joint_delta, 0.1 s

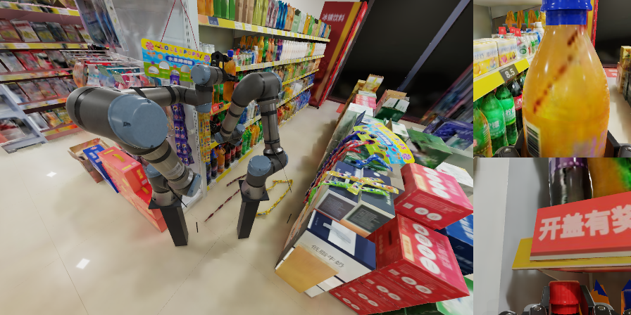R joints -60 -116 -130 -87 234 -163, 497 60 804, 33 87 37, 93 -36 0, 32. L joints -116 -68 -122 -1 86 1, 390 -114 1139, 84 -50 -19, -51 -86 0, 69. Camera -576 3 1346, 75 -17 -63, -14 -99 9

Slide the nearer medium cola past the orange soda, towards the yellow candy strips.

R510495511494511494468 L500500500500500500460
